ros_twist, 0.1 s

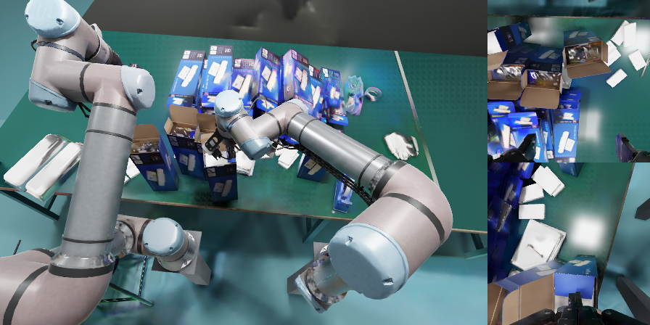R 334 131 420, 16 4 -99, -95 -25 -17, 0. L 370 435 688, 46 4 -89, -1 100 3, 87. Camera -194 46 1226, 51 3 -86, 9 -100 2

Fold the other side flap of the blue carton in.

right_twist: {linear: {x: -0.007, y: 0.039, z: 0.001}, angular: {x: 0.00, y: 0.00, z: 0.00}}
right_gripper: {position: 0.000}
left_twist: {linear: {x: 0.000, y: 0.000, z: 0.000}, angular: {x: 0.00, y: 0.00, z: 0.00}}
left_gripper: {position: 0.087}
